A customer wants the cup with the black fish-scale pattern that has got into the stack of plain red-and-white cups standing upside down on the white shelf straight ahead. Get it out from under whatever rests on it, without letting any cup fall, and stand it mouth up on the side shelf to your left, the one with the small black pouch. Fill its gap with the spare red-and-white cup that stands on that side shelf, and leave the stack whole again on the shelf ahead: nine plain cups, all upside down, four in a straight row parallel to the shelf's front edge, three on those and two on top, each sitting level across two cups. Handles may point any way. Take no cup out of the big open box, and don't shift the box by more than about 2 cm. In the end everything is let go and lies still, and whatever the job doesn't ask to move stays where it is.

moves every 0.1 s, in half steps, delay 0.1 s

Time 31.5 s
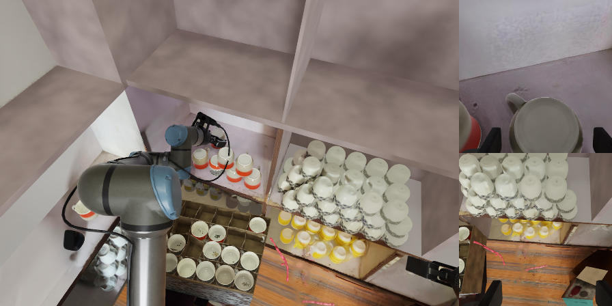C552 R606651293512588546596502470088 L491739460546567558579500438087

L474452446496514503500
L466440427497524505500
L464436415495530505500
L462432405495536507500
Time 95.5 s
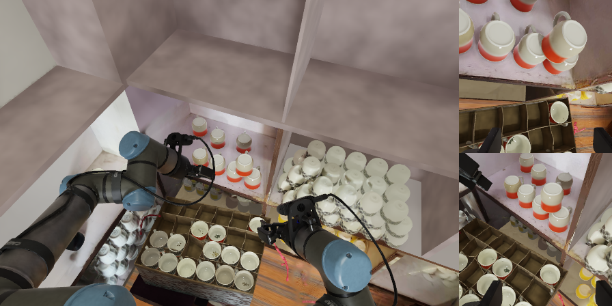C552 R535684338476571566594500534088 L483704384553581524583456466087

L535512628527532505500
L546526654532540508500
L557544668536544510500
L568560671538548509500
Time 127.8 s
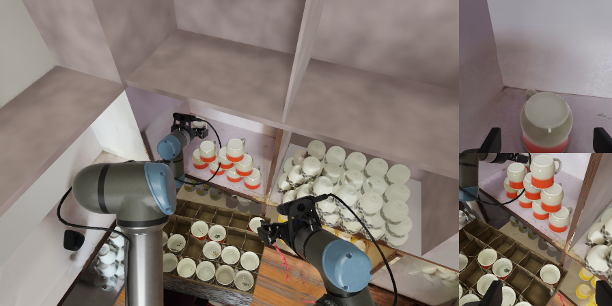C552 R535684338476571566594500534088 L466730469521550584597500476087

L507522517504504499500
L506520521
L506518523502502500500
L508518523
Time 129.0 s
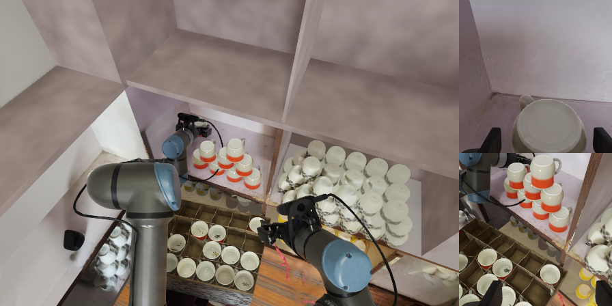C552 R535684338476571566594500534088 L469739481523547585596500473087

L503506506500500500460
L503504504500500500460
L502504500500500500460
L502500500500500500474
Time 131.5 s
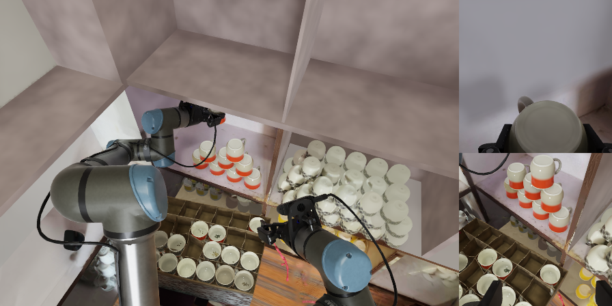C552 R535684338476571566594500534088 L493698460568541561565505424068

L495500483498504500490
L489502439495514505490
L482504381491524508490
L483500342491532508490
L487498342492530503490
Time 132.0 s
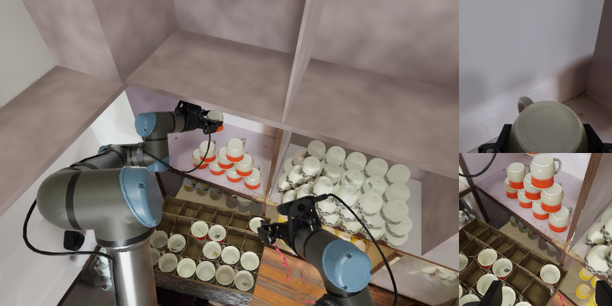C552 R535684338476571566594500534088 L491699446572545552557503418068

L493496383496522501490
L496496444498510498490
L497498486
hold
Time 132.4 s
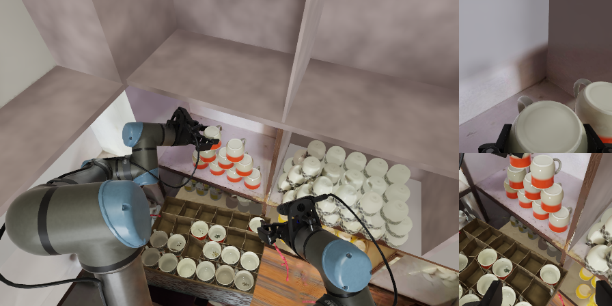C552 R535684338476571566594500534088 L490699427578547542547501412068

hold
hold
L502500498500504500490
L503500493500506500490
L502500489500510500490
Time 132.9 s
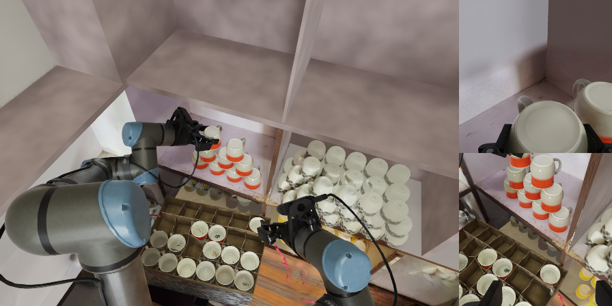C552 R535684338476571566594500534088 L490699427578547541546501411068

L502498489498510500490
L504500489498510500490
L506502491500510500490
L511510494500508500490
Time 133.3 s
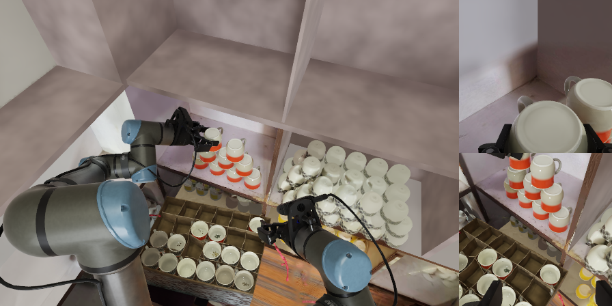C552 R535684338476571566594500534088 L491700425581547535540500408068

L514516499500506498490
L515520503
L511518504
L507512503
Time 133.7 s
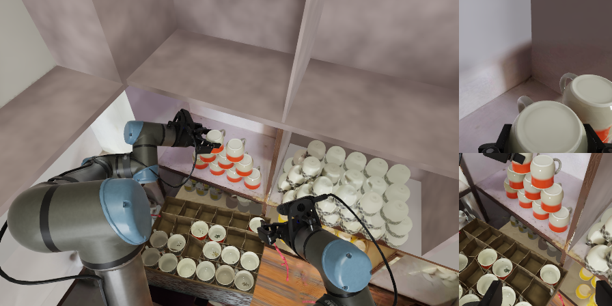C552 R535684338476571566594500534088 L493702425582547533537500407068

L504512501
L502508500
L502508500
L502508498
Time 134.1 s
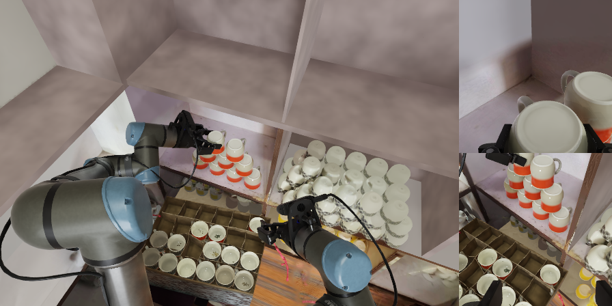C552 R535684338476571566594500534088 L493704426582547533537500407068

L502508500
L502504498500500500520
L502502500500500500520
L502500500500500500520
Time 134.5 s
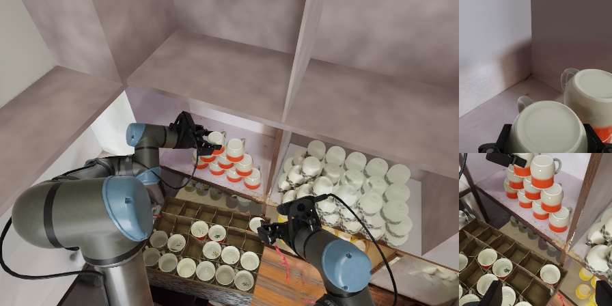C552 R535684338476571566594500534088 L493705425582547533537500407071

L502500500500500500513
L495496497
L489492494
L478484490500498502500
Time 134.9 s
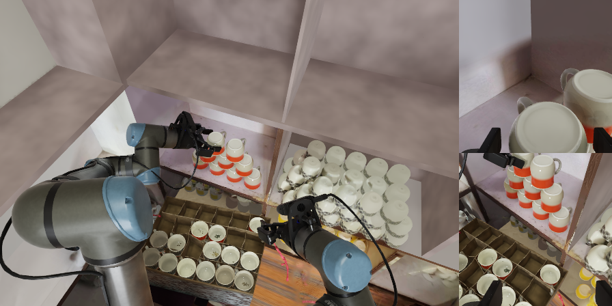C552 R535684338476571566594500534088 L493705425582547533537500407087

L473478487
L462470479504492501500
L454464470508490501500
L448456459515482503500
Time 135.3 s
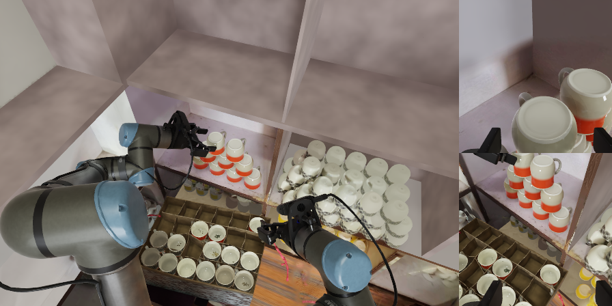C552 R535684338476571566594500534088 L488701422581547536540501408087

L447452455517476505500
L458460459515476503500
L468470469511480502500
L483486485506490501500
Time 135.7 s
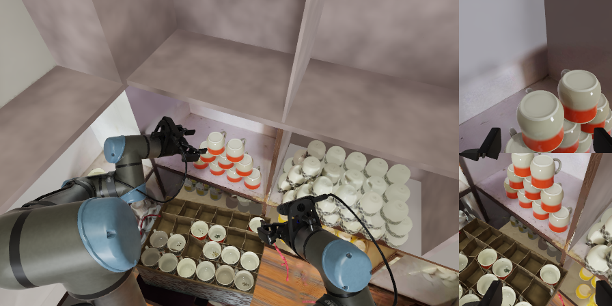C552 R535684338476571566594500534088 L479693415574545550551511415087

L493494493
hold
hold
hold
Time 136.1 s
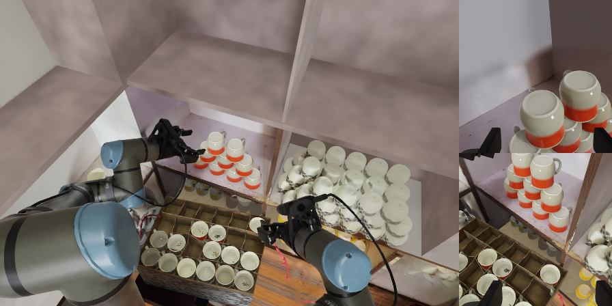C552 R535684338476571566594500534088 L478692413572544554554513417087

hold
hold
hold
hold
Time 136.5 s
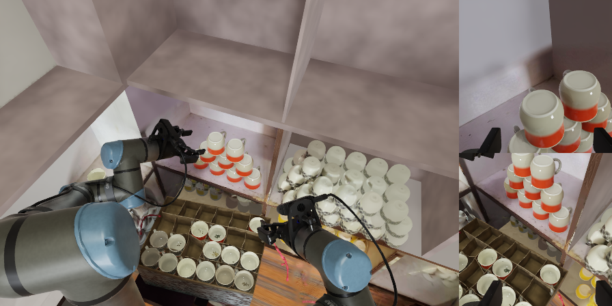C552 R535684338476571566594500534088 L478692413572544554554513417087

hold
hold
hold
hold
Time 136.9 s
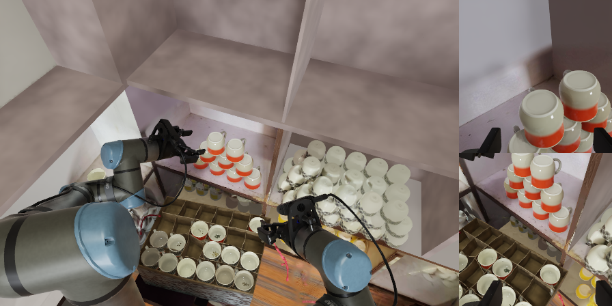C552 R535684338476571566594500534088 L478692413572544554554513417087

hold
hold
hold
hold
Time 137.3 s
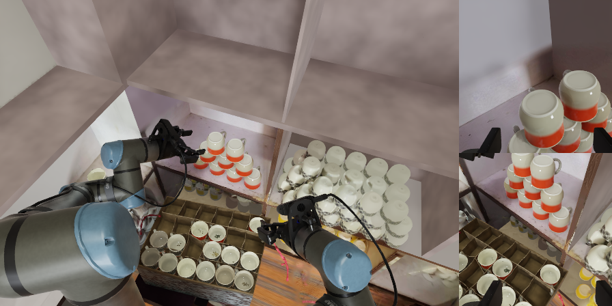C552 R535684338476571566594500534088 L478692413572544554554513417087

done
